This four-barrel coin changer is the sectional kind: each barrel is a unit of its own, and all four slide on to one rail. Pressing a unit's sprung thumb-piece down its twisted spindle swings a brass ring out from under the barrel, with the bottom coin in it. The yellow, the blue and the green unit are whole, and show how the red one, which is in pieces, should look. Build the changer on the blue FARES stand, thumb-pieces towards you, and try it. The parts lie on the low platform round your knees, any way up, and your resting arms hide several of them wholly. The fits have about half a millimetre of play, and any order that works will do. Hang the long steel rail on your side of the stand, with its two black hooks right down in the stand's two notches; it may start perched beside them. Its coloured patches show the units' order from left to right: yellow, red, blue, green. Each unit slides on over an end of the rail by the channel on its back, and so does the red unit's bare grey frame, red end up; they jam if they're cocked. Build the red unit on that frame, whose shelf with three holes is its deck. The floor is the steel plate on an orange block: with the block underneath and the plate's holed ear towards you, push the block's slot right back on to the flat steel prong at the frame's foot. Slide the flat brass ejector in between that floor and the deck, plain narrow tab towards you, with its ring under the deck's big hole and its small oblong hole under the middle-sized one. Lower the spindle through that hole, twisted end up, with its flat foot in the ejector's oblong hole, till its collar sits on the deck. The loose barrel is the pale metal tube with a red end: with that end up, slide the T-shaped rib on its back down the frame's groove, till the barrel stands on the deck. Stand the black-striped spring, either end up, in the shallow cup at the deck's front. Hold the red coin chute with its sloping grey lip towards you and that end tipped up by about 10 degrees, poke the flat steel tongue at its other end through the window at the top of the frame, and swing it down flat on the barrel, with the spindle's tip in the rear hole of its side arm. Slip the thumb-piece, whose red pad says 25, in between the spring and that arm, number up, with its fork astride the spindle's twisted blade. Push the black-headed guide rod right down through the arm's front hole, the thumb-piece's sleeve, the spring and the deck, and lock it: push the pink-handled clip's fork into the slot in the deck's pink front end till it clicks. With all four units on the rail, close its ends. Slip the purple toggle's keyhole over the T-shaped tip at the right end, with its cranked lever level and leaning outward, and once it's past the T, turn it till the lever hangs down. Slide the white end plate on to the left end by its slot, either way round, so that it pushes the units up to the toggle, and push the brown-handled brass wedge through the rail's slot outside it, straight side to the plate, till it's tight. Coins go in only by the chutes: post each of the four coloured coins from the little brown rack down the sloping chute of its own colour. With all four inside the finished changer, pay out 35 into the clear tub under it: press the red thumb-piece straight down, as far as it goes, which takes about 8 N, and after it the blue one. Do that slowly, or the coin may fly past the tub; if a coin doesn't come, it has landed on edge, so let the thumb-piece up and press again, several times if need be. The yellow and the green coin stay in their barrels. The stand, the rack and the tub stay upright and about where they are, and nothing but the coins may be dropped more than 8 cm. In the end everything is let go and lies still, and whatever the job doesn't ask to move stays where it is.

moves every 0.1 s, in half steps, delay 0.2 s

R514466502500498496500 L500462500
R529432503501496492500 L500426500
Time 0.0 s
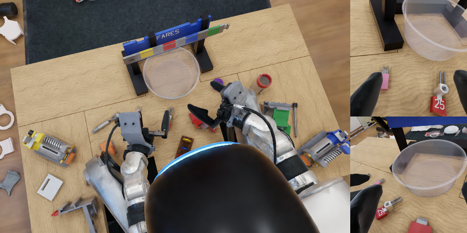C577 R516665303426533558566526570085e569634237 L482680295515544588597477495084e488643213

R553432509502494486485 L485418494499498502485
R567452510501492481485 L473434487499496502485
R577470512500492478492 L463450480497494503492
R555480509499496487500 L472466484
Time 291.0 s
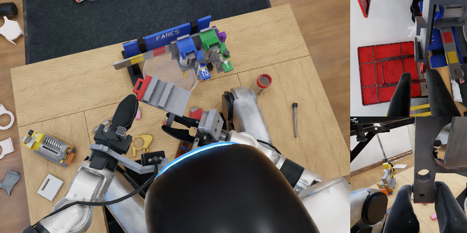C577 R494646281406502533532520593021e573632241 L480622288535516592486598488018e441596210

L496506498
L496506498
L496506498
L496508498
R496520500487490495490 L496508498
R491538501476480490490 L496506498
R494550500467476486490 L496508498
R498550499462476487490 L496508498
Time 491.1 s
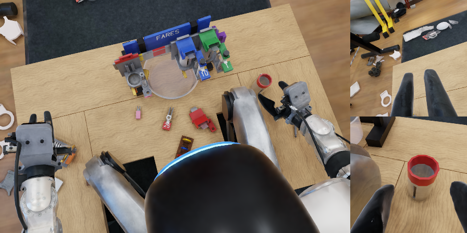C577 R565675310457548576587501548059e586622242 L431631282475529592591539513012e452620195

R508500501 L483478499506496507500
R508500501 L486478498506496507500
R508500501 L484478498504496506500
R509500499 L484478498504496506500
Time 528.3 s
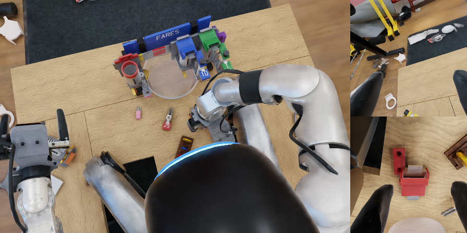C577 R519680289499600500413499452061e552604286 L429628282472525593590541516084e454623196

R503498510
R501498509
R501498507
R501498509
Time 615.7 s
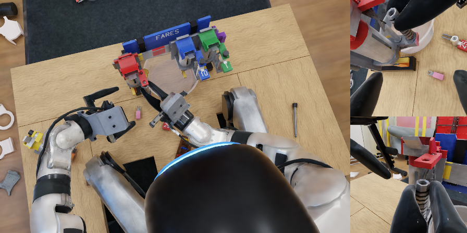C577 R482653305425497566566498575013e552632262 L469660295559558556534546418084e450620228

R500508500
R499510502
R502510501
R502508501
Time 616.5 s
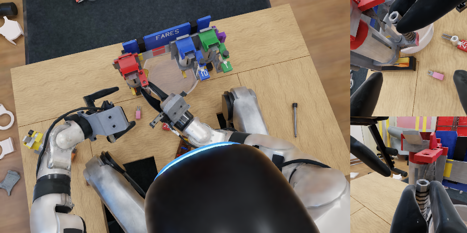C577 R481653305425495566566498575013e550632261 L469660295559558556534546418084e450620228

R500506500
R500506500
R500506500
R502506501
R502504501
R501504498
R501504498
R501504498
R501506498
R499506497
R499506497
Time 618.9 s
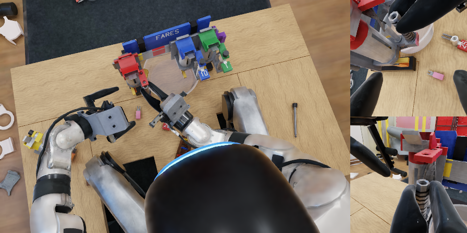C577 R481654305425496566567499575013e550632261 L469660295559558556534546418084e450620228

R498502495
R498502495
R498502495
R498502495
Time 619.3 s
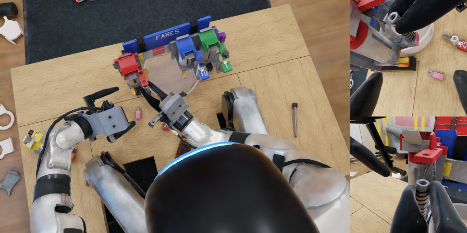C577 R481653305426497567567499574013e551632262 L469660295559558556534546418084e450620228

R498502495
R498502495
R498502495
R497502497
R499502497500498500514
R501502498500498500514
R502502501500500500511
R504500506
R504500506
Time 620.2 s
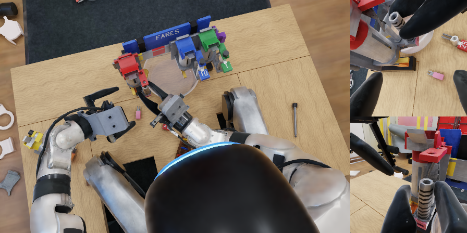C577 R481654304424497565565498576026e551632261 L469660295559558556534546418084e450620228

R504500506
R504500506
R504498506
R504498506
R504498506
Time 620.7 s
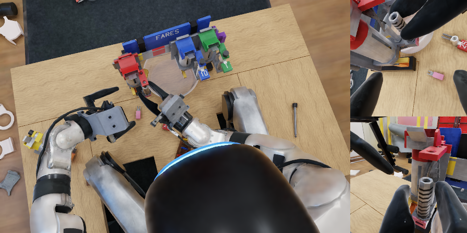C577 R481654304424498565565498576026e551632261 L469660295559558556534546418084e450620228

R502498505
R502498505
R504498506
R504496506
R504496506
R502496505
R503498503
R503498503
R503498503
R502498505
R502498505
R502498505
R504498506
R504498506
R504498506
R502498505
R502498505
R507498503
R512498503
R514498497
R517498496
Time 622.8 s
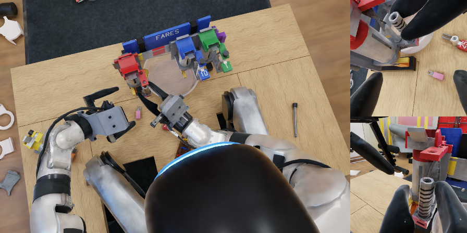C577 R481654303424498565565499576026e552632261 L469660295559558556534546418084e450620228

R522498488
R527498483
R541482484499504502500
R554468490496508505500
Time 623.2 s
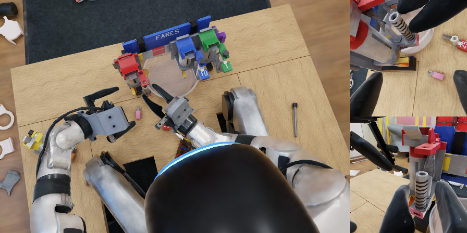C577 R485655301425498566566500575026e556632261 L469660295559558556534546418084e450620228

R564436513495514507500
R564414535496518509500
R574408552502520501500
R581416557507518494500
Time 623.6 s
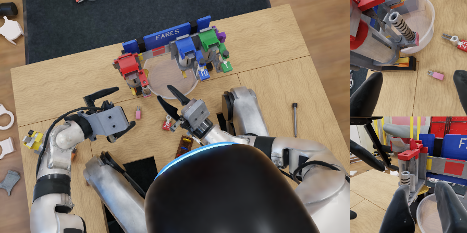C577 R496647303429499570570501571026e568628262 L469660295559558556534546418084e450620228

R579438554509514484500
R572454551510512480500
R562466545508510480500
R561470547510510476500
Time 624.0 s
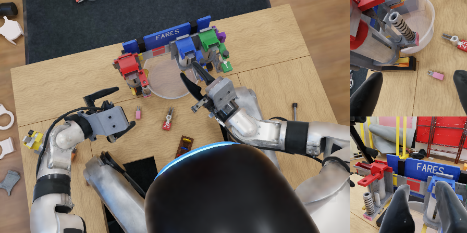C577 R511636312435503576575490565026e580616266 L469660295559558556534546418084e450620228

R566472549509510473500
R559476546508510475500
R562474545507510477500
R565470546506510474500
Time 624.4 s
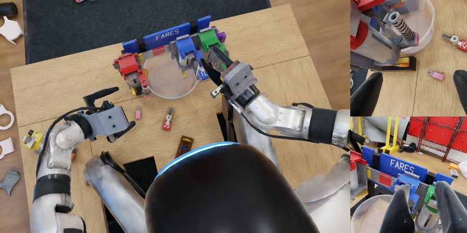C577 R521633319439511578575475562026e585605267 L469660295559558556534546418084e450620228

R565468546506510474500
R563462541505510476500
R568458541505512476500
R568454541507512477500
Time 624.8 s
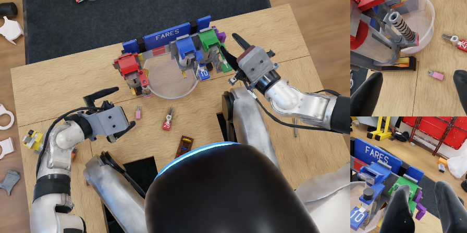C577 R533630325445520581571462559026e588595267 L469660295559558556534546418084e450620228

R544464531506510485500
R558448532508512481500
R583430536507516473500
R565436531508512480500
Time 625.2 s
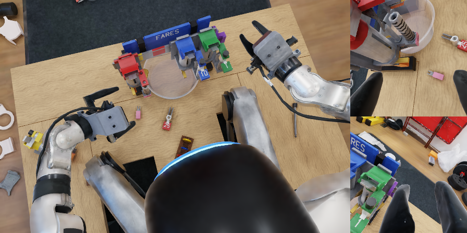C577 R541626328450526583569454556026e589585265 L469660295559558556534546418084e450620228

R524458521506506496500
R503478514506502502500
R505478513508504501500
R505478513509504499500
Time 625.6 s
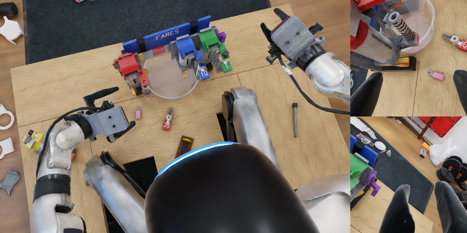C577 R548621330456531584567448553026e588577264 L469660295559558556534546418084e450620228

R505478513509502499500
R505480513507502499500
R505480513507502499500
R505480513509502499500
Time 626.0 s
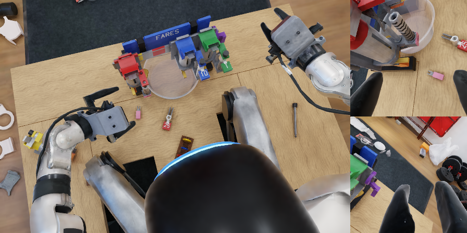C577 R548620330456530585567448553026e588577264 L469660295559558556534546418084e450620228

R505478513509502499500
R505478513509502499500
R507478514509504499500
R507478514509504499500
R505478513509502499500
R505480513507502499500
R505480513507502499500
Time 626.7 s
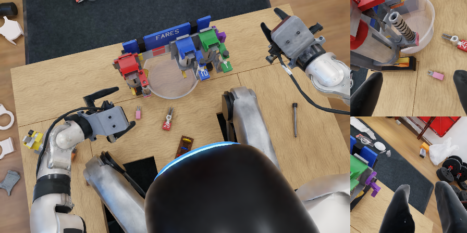C577 R548620330456530585567448553026e588577264 L469660295559558556534546418084e450620228

R505480513507502499500
R507478514509502499500
R507478514509504499500
R507478514509504499500
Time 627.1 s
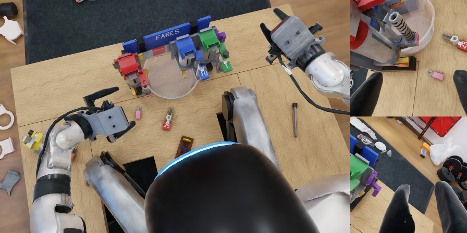C577 R548621330456531584567448554026e588577264 L469660295559558556534546418084e450620228

R507480514509504499500
R505480513507502499500
R505480513507502499500
R505480513507502499500
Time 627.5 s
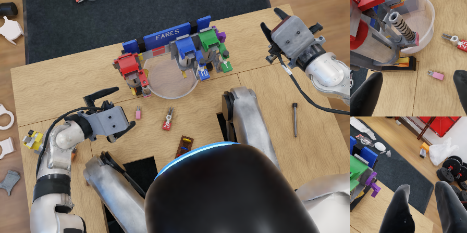C577 R548620330456530585567448553026e588577264 L469660295559558556534546418084e450620228

R507480514509502499500
R507478514509502499500
R507478514509504499500 L505500509501488492460
R507480514507504499500 L510498517505476483460
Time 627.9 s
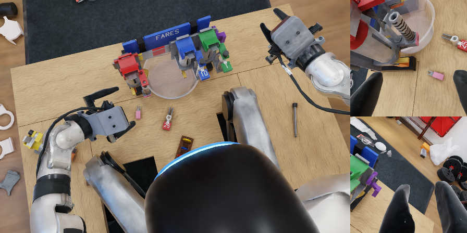C577 R548620330456530584567449553026e588577264 L469660295559558557534546418077e450621227

R507480514508504497500 L512496522506468474473
R507480514507502499500 L512494524506466474492
R505478513509502499500 L507496520504464476500
R505478513509502499500 L504498517503462477500
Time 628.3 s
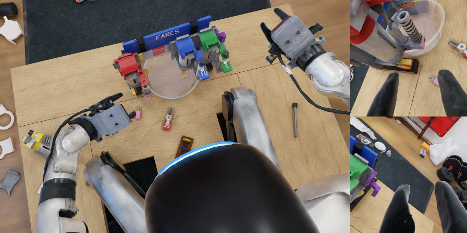C577 R548621330456531585567448553026e588577264 L470661297555550567552542426045e451623224

R507478514509504499500 L500502511501462477500
R505478513509502499500 L499504508498462478500
R505480513509502499500 L497510503496462479500
R505480513507502499500 L498512499495462481500
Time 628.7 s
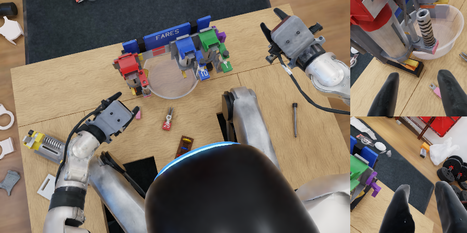C577 R548620330456530585567448553026e588577264 L469663299542544579575533442045e453626220

R505480513507502499500 L506522492490462481500
R507480514507502499500 L514528486488464482500
R507478514509504499500 L532538479483468482500
R507478514509504499500 L547544474481472484500
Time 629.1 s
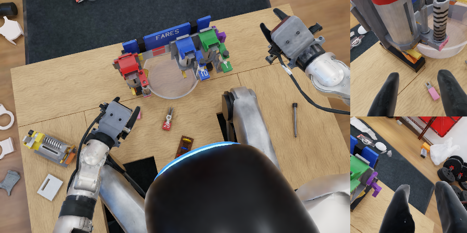C577 R548621330456531584567449554026e588577264 L470668296527546585589520460045e455629216

R507478514510504497500 L544534477483482489500
R507480514509502499500 L549534470481488492500
R507480514507502499500 L557538465479492494500
R505480513507502499500 L565540462480494492500
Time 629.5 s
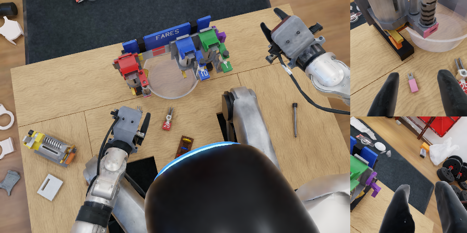C577 R548620330456530585567448553026e588577264 L476673293519552583595512470045e458632213

R507480514508504497500 L549528470485496494500
R507478514510504497500 L542522472486498497500
R507478514509502499500 L542518472488500497500
R505478513509502499500 L544516472488502497500
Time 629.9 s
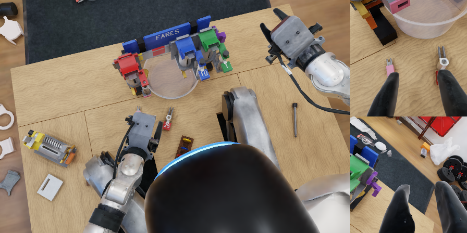C577 R548621330457531585567448553026e588577264 L483679288517560578596506474045e461634212

R505478513509502499500 L538512475490502498500
R507480514507502499500 L532510479492502499500
R507480514507502499500 L529508482494502498500
R507480514507502499500 L528508484494502498500
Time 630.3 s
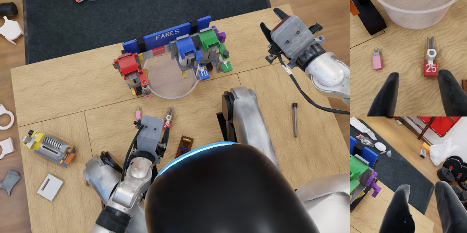C577 R548620330456530584567449554026e588577264 L488681284517565574597504475045e463636211

R509478515510504497500 L528508484495502496500
R509478515510504497500 L528506484495504496500
R509478515510504497500 L527506483494504498500
R507480514509504499500 L525504486
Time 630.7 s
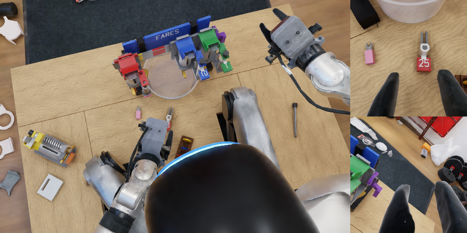C577 R548620330456530584567449553026e588577264 L490682282517567573597503475045e464636211

R507480514509504499500 L522502489
R507480514507502499500 L518502492
R506480511507502499500 L516500493
R506480511507502499500 L516500493
